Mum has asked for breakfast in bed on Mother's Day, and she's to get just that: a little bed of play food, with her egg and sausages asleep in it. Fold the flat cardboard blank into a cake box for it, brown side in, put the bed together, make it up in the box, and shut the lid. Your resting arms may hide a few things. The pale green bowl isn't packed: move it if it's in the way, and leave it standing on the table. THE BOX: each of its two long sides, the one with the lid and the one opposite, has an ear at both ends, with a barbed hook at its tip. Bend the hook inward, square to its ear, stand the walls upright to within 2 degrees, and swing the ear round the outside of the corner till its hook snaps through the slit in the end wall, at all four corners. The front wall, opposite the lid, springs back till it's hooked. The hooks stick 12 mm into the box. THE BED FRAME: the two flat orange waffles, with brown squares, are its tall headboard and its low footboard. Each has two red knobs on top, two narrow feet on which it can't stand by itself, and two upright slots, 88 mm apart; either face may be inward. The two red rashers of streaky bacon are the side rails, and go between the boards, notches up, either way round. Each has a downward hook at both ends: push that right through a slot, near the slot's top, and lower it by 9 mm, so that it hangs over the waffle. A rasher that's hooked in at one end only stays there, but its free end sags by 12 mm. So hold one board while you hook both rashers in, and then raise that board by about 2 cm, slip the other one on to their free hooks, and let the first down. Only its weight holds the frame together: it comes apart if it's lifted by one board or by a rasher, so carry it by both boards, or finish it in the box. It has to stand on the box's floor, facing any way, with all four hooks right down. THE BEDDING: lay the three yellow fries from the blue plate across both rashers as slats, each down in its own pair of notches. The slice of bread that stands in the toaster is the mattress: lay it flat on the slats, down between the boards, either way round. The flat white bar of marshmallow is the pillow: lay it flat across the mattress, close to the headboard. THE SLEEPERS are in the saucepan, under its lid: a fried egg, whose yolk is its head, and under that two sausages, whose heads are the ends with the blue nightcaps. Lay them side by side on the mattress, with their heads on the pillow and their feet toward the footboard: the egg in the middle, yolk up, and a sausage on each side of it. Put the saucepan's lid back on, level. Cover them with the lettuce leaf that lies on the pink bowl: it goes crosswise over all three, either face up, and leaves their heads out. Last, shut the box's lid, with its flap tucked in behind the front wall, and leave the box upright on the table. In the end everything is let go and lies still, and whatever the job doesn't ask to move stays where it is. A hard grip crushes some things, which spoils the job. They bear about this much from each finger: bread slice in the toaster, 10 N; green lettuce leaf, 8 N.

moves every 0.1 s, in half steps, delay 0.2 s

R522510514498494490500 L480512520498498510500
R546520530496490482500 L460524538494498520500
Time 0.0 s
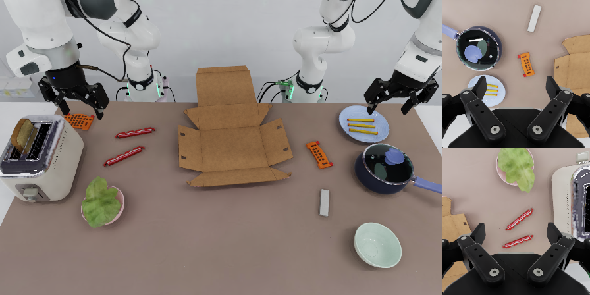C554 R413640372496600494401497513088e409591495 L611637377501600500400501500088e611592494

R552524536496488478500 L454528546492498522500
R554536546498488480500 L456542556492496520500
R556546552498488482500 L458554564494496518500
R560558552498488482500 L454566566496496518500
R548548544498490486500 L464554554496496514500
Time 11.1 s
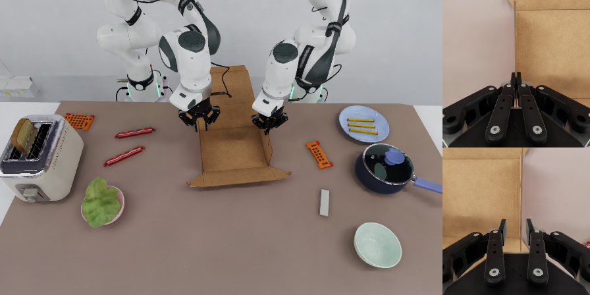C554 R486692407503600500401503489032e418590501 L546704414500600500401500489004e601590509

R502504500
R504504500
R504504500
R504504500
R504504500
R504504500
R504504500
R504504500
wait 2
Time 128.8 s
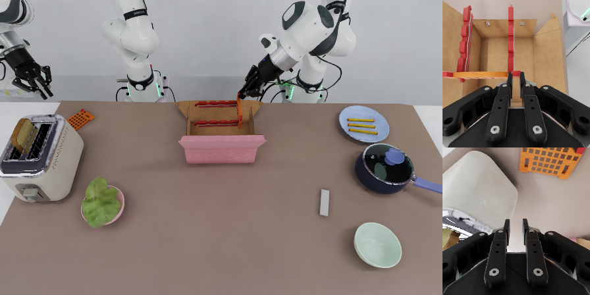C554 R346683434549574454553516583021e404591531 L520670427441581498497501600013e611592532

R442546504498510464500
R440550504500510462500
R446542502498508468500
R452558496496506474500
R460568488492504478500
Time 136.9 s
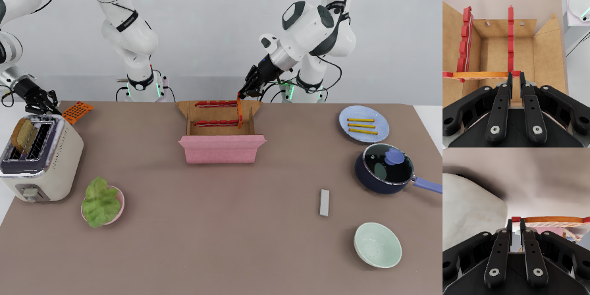C554 R347704433575551457538520590013e383595494 L520671427441581498498501600013e611592532

R586446496458458514490
R588448498458458512490
R588450498460456512490
R588452498460456512490
R586452498460456512490
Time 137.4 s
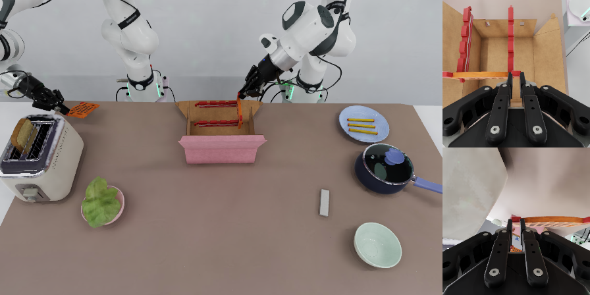C554 R360697431580549466511543589013e388592501 L520671427441581498498501600013e611592532

R586454500458458512490
R586454502458458512490
R586456502458458512490
R586456502458456512490
R586458502458456514490
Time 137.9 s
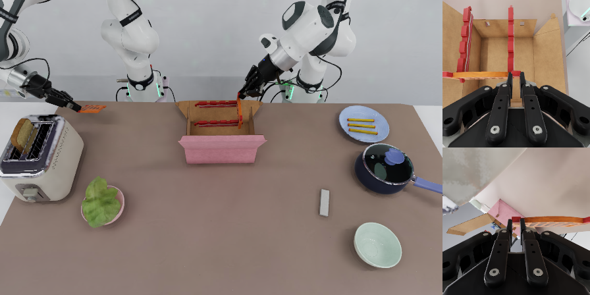C554 R373691430584549476487561578013e393590507 L520671427441581498498501600013e611592532

R584460502460458514490
R584462502460458514490
R582464502458458514490
R580468502458458514490
R580470502458458514490
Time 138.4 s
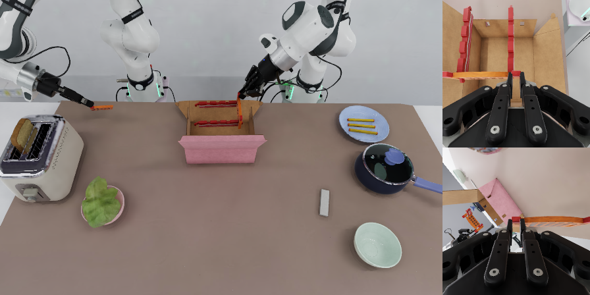C554 R389684428585551489461575553013e398589515 L520671427441581498498501600013e611592532

R578472502460458512490
R578474500460458512490
R578476500460458512490
R578478500458458512490
R578478500458456512490
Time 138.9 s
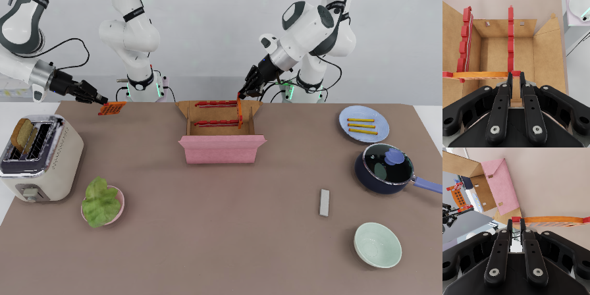C554 R404680427583556499446581523013e401589521 L520671427441581498498501600013e611592532

R576478502460456512490
R576478502460458512490
R576478502460458512490
R574478504458458510490
R574480504458458510490
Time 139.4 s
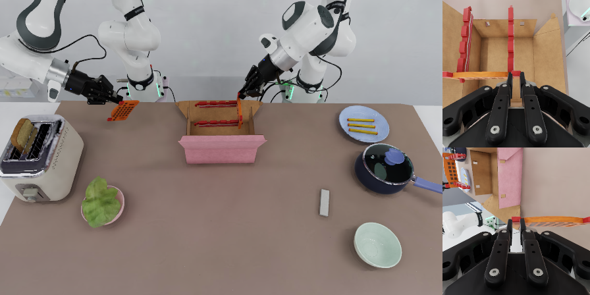C554 R417676426579561507439579492013e402590525 L520671427441581498498501600013e611592532

R574480504458458510490
R574480506460458510490
R574482506460456510490
R574482506460456510490
R572482506458456510490
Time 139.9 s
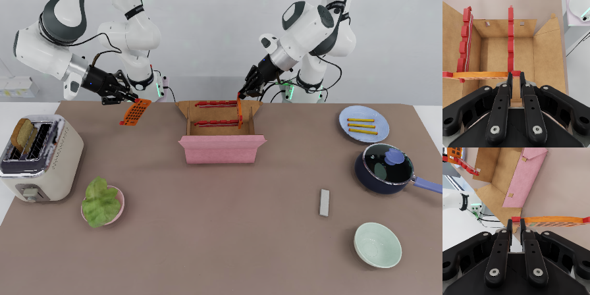C554 R432673425572569512442568455013e403590530 L520670427441581498498501600013e611592532

R572482504458458510490
R572480506458458510490
R570480506460458510490
R570482506460456510490
R570482506460456510490
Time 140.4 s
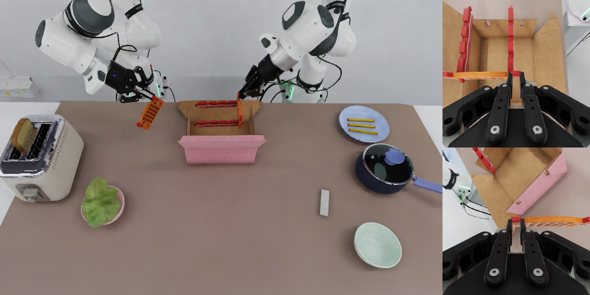C554 R447670425564576512454551427013e403591533 L520670427441581498498501600013e612592532

R570482504460456510490
R570482504460456508490
R570482502460456508490
R548484502472468506490
R542486500474472506490
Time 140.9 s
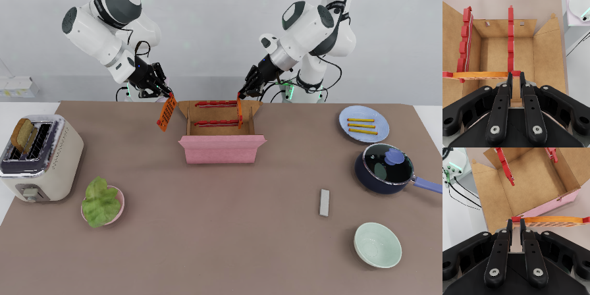C554 R461668425557582509474529408013e403592536 L520670427441581498498501600013e612592532

R538488500474472506490
R540490500474472506490
R530490502482478504490
R526490502484482504490
R522490500484482504490
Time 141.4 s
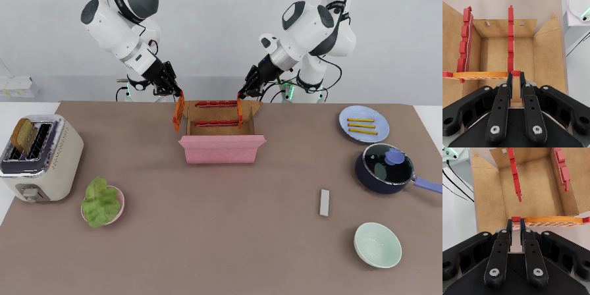C554 R469667426553584506488515402013e402592536 L520670427441581498498501600013e612592532

R522492498484484504490
R522492500486484504490
R522492502486484504490
R522492502488484504490
R520492500488484504490
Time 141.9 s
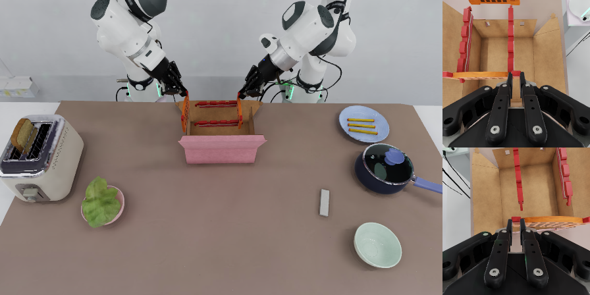C554 R472667426551586504495507400013e402592536 L520670427441581498498501600013e612592532

R514492500490488502490
R510494498494492502490
R504494498496494502490
R504494498496494502490
R504494498496494502490
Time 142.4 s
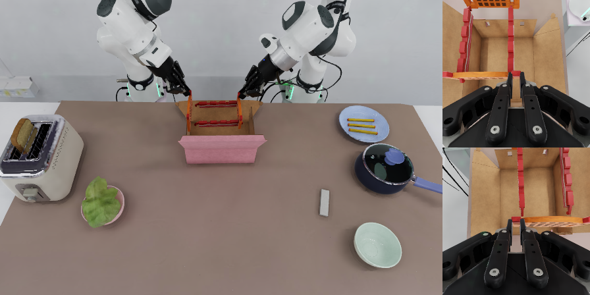C554 R474667426550586503500504400013e402592536 L520670427441581498498501600013e612592532

R504494498496494500490
R502494498
R500496500
R500498500
hold
hold
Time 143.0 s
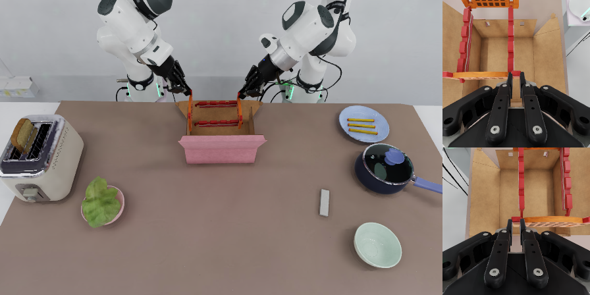C554 R475666426550587503502502400013e402592536 L520670427441581498498501600013e612592532

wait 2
R496506500
R496512500
R496516500500498498490
R500518502
R506516502
R506516502
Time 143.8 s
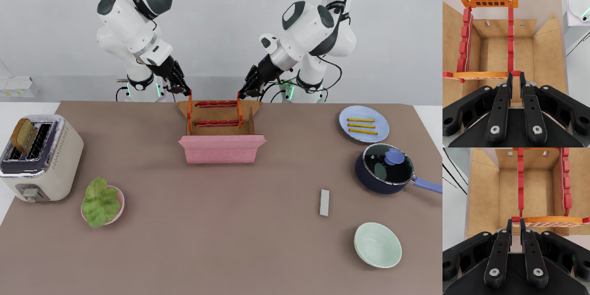C554 R474666425550587502503501400013e403592536 L520670427441581498498501600013e612592532

R506514500
R506514500
R506512500
R506512500
R506512500
R506512500
R508508498
R508504498
R508500498
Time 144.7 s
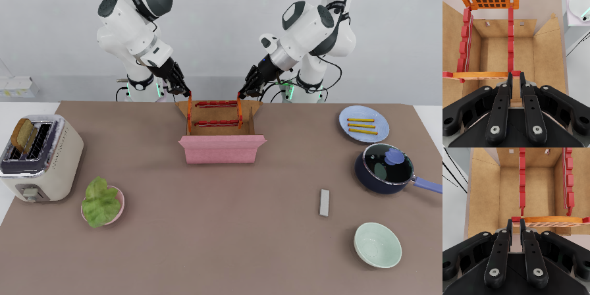C554 R474668426549587503503501400013e403592536 L520670427441581498498501600013e612592532

R508500498
R506500498
R504498500
R504498500
R502498500
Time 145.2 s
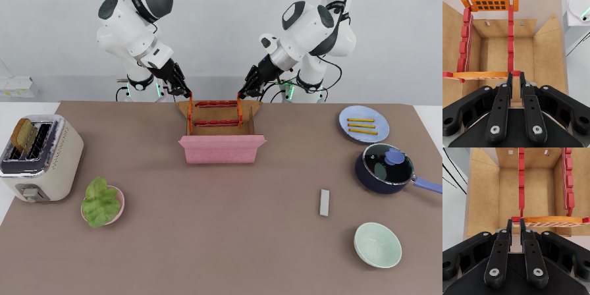C554 R475669425551586503503501400013e403592536 L520670427441581498498501600013e612592532

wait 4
R508496500
R514494500
R520494500
R524494498
R528494498
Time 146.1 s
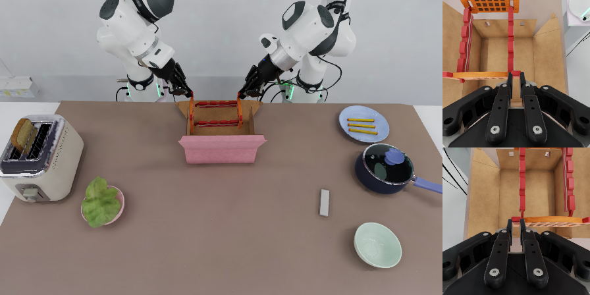C554 R476668426551586503504501400013e403592536 L520670427441581498498501600013e612592532

R528494498
R522496498
R516496498
R510496496
R506496498
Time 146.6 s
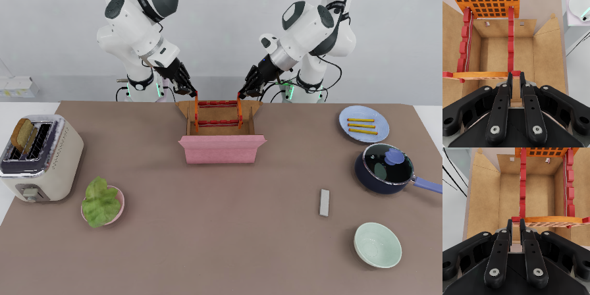C554 R480668426551586503505500400013e403592535 L520671427441581498498501600013e612592532

R506496498
R506490498
R504484498
R502480498
R498480500
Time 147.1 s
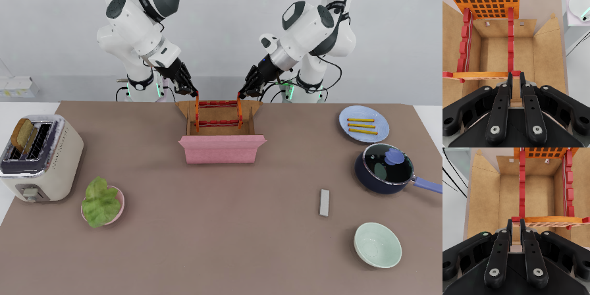C554 R481667426551586502504501400013e403591534 L520671427441581498498501600013e611592532

R498486504
R496490506
R496492506 L496500502
R496494506 L496500502
R496494506 L496500502
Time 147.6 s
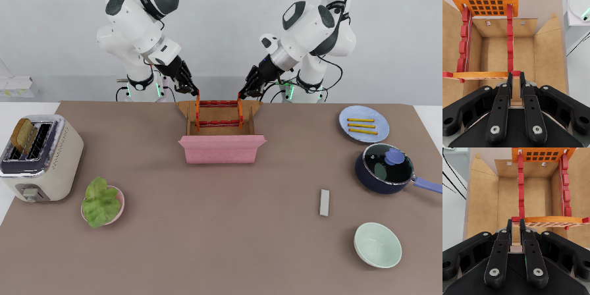C554 R481666425552586502503500400013e403591534 L521670427442581498497501600013e611592532

R496494506 L496500502
R494494504 L496500502
R494496502 L496500502
R494498502 L496500502
R494500500 L496500502
R494502500 L496500502
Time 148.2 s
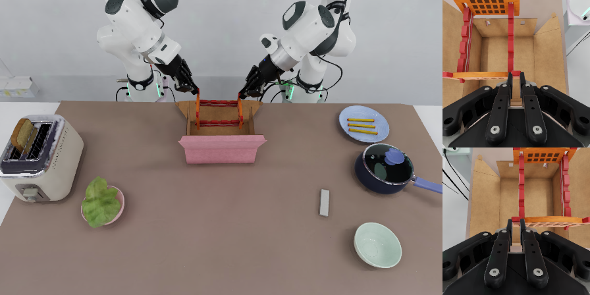C554 R481665426552586503503502400013e403591534 L521671427442581498497501600013e611592532

R494502500
R496502500
R496502500
hold
hold
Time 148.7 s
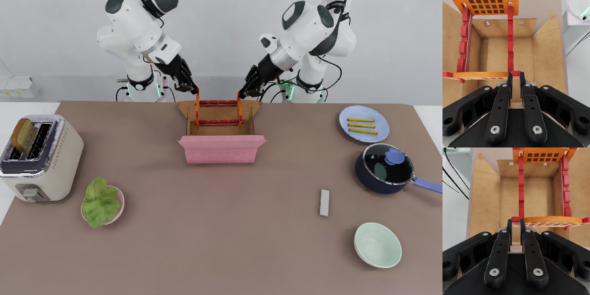C554 R481665426551586503503502400013e403591534 L520671427442581498498501600013e611592532

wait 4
R498528502500500504490 L498526498500500492490
R498554502500500508490 L494552500500500482490
R500580502500502508490 L494580500500500476490
R500598500498502508490 L494600494500500474490
R500608498498502506490 L498608488498500480490
R500612496 L502610482498500486490
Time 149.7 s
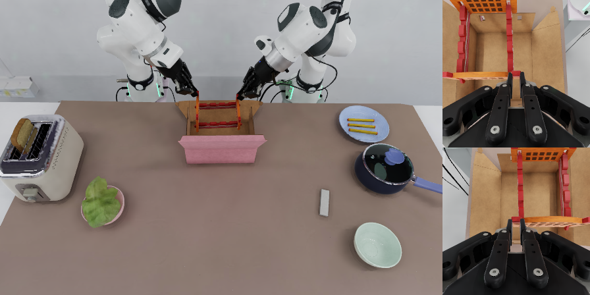C554 R481672427548588504503503400013e404591533 L519678429448585499498500600013e610592530

R502612496 L504610484498502492490
R506610498 L506612486498502494490
R508580500 L508584490
R506572500 L506578492
R506564500496500494490 L506570492
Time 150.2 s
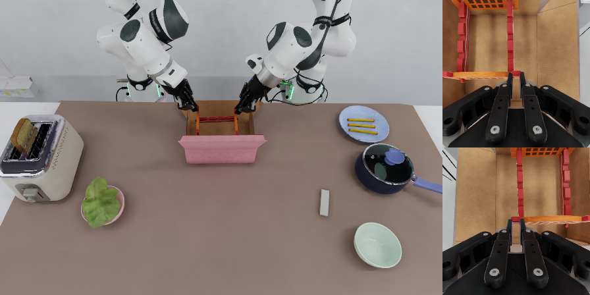C554 R480690426544589504503503400013e406590527 L518695428452588499496500600013e606590522

R506562500496500494490 L506568492
R506552502496500494490 L506556494
R506546502496500496490 L506552494
R506542500496500496490 L504546494
R506538500496500496490 L504544494
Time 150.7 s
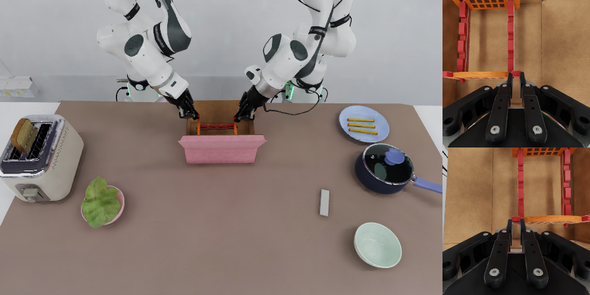C554 R480699426545589504503503400013e408589522 L519704428452588499496499600013e604590516

R506536502496500494490 L504542496
R506534502496502494490 L504540496
R506532502496502494490 L504538496
R504532502496502496490 L504538496
R504532502 L504536496
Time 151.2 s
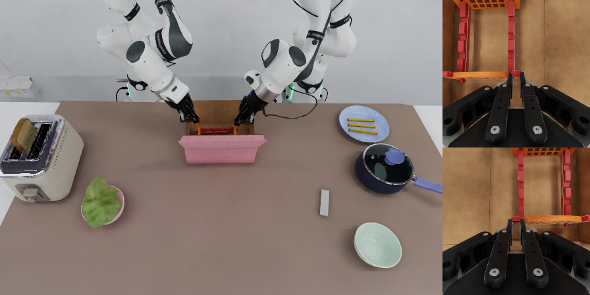C554 R480703426545589504503503400013e409589520 L519708428452588499496499600013e603590513

R504526502 L504532496
R506520502496500496490 L504526498
R506516502496500496490 L504522498
R504514500496500496490 L504518498
R506512500496502494490 L504518496
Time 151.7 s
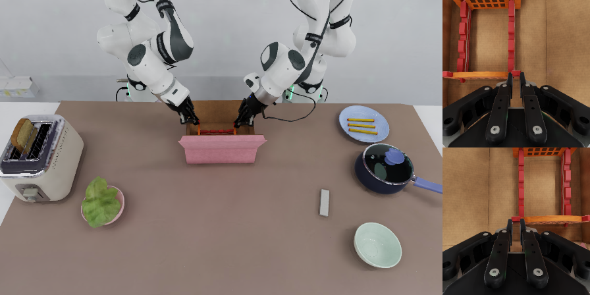C554 R480705426545589504503503400013e410589518 L519711428452588499496499600013e602590511

R506512500496502494490 L504518496
R504510502 L504516498
R502506502 L500512500
R502504502 L500508502
L498506502
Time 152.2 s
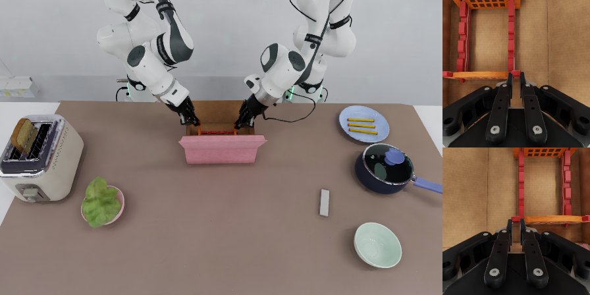C554 R480707426546589503503501400013e410589518 L519712427453588498497501600013e602590510

L498504504
L498502502
hold
hold
R500502502500500500514 L498502502502502500514
R500502502500500500507 L498502502502502500507
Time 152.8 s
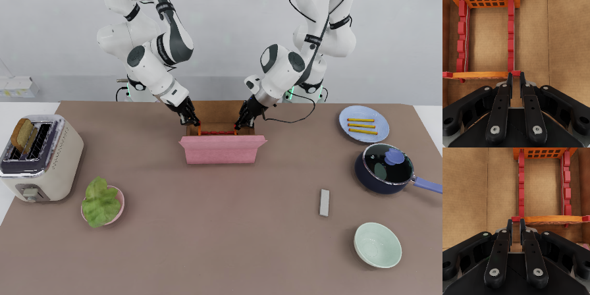C554 R480707426547588502502501400013e410589518 L520713427453588498498501600013e601590510

R500502502500500500507 L498502502502502500507
hold
hold
hold
hold
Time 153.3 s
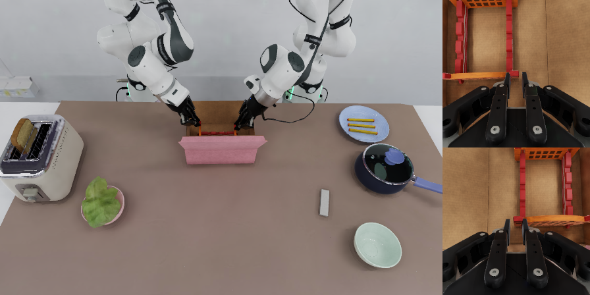C554 R481707426547588502502501400020e410589518 L519713427453588498498501600020e601590510

hold
hold
hold
hold
hold
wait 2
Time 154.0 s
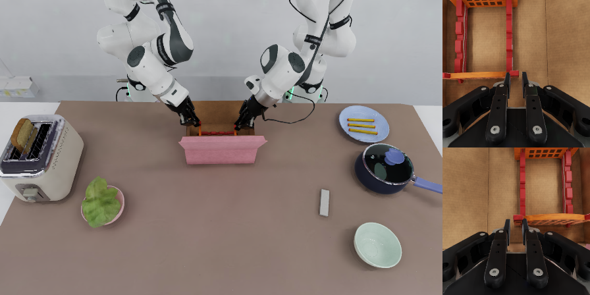C554 R480707426547588502502501400020e409589518 L519713427453588499498500600020e601590510

R496484500 L504484502
R492468502 L508470502
R488434502 L512440502
R484400502 L518408502
R476368502 L524376500
R468350504500504504500 L530354502494494498500
R432358490506520510500 L564360498496498494500
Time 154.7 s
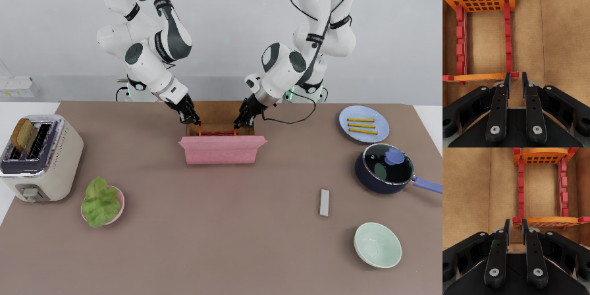C554 R481699425548588503504501400020e408589522 L519707427452588502501498600020e603590513

R400372478512534514500 L596374494498502488500
R384406470512540516500 L616410488500502486500
R384434468512538516500 L616440486500502486500
R392456472512536516500 L608462488500502486500
R418470482510528514500 L580474494498502488500
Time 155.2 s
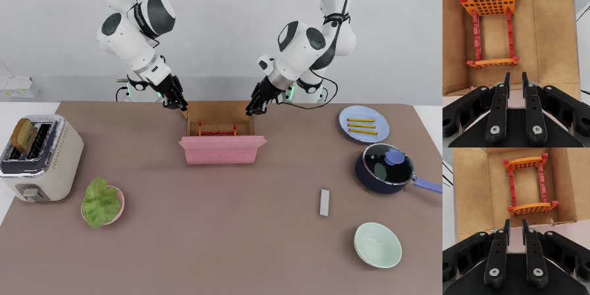C554 R467678420546589500488506401020e405591532 L533688425457590505504497600020e607590524

R418472484510526514500 L578478494498502490500
R414470482510528516500 L584480494498504490500
R402468480510530516500 L598480494498504488500
R416470484508526514500 L584478496496502490500
R414472484508526514528 L584478498496502490500
